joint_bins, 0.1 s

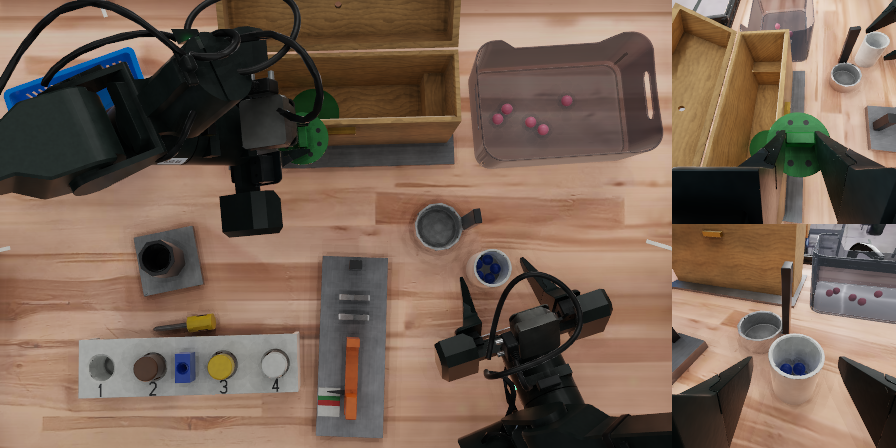R joints 27 112 50 -44 62 110, 26 -174 44, 86 27 -44, 30 -95 0, 66. L joints 25 96 67 -19 10 18, 164 41 145, 13 -67 -73, -99 -9 -10, 22. Camera 2 1 858, 11 0 -99, 0 -100 0

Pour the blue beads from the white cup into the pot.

127 128 127 131 128 126 210 128 128 128 128 128 128 0
